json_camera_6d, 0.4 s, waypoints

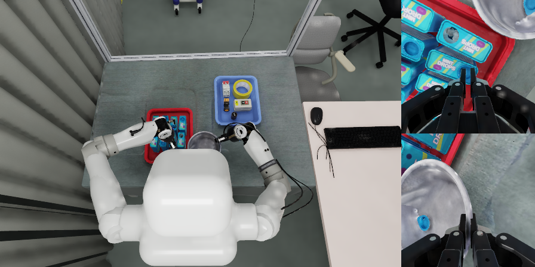R 86 33 1230, -57 24 79, 74 -27 62, 8. L -137 41 1193, 13 31 94, 43 84 -34, 9. Camera 1252, -1 -36 -93
{"right": {"position": [0.086, 0.033, 1.230], "rotation": [-0.362, -0.932, 0.020, 0.739, -0.274, 0.615], "gripper": 0.008}, "left": {"position": [-0.137, 0.041, 1.193], "rotation": [0.892, -0.450, 0.029, 0.433, 0.835, -0.339], "gripper": 0.009}}

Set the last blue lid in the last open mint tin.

{"right": {"position": [0.086, 0.033, 1.230], "rotation": [-0.362, -0.932, 0.020, 0.739, -0.274, 0.616], "gripper": 0.000}, "left": {"position": [-0.004, 0.090, 1.193], "rotation": [0.616, -0.788, 0.008, 0.767, 0.597, -0.234], "gripper": 0.036}}
